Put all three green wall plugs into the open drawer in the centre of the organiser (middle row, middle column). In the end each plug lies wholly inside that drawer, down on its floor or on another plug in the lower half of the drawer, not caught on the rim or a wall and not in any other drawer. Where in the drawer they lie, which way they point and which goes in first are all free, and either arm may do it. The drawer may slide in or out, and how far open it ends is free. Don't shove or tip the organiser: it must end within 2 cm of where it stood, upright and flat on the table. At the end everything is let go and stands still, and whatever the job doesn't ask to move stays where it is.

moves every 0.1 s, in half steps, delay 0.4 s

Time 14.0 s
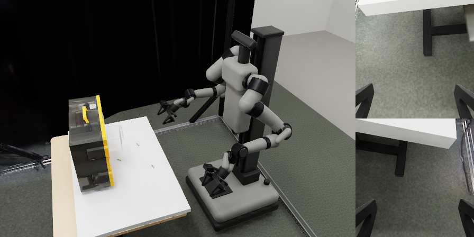C534 R470787670427565480460482590089e588741696 L533787514435567464466517592089e635741576

R500456500e500456500 L503458497e500456500
R500456500e501456498 L503458497e499456502
R500456500e501456498 L503458497e499456502
R501456503e500456500 L503458497e500456500
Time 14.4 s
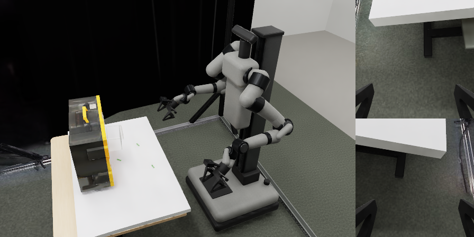C534 R470780669427565480460482590089e588734696 L533779514435567464466517592089e635734576

R501470503e500468500 L503470499e500468500
R501484503e501482498 L503484497e500482500
R502494501e501492498 L503494497e499492502
Re501494498 L503498497e499494502
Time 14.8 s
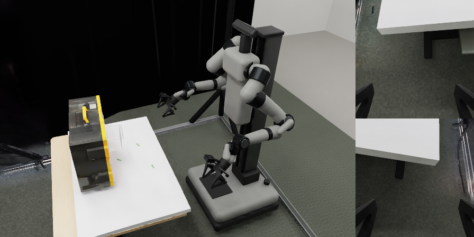C534 R470773669427565480460482590089e588727696 L533773514435567464466517592089e635728576

Re501494498 L503500497e499494502
Re501494498 L503498497e499494502
hold
hold
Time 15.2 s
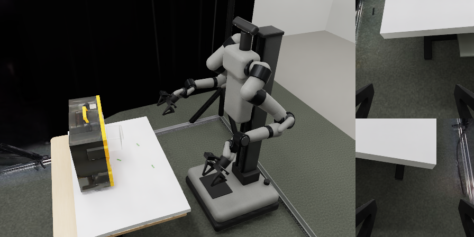C534 R470770669427565480460482590089e587724696 L533770514435567464466517593089e635725576

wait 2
B505500500
B510499500
B515498500
B518498500
B520498500
B520497500
B520497500
B520497500
